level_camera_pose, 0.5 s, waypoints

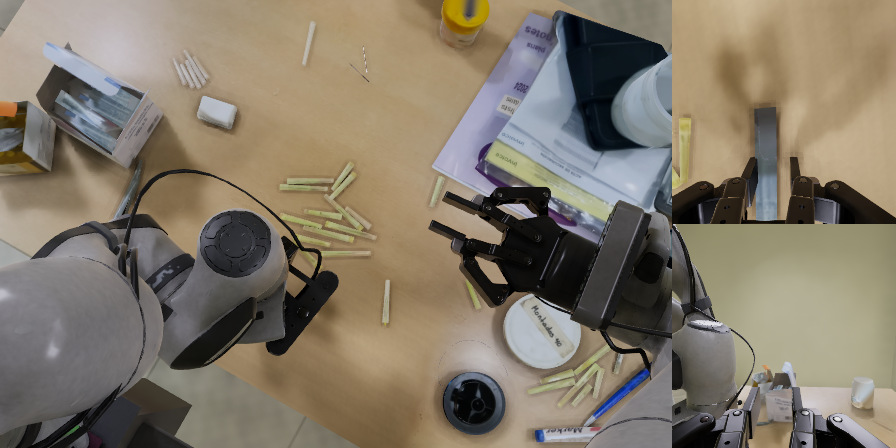R 117 776 168, -90 0 43, 43 0 90, 30. L -102 1079 127, -1 100 -1, -63 -2 -78, 30. Camera 1095, 0 98 20, 100 0 0
R529694292410500543543500590030 L474770282499600499437498422030

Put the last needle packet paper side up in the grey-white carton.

R529694292410500544544500590030 L475771284499600500436500423027
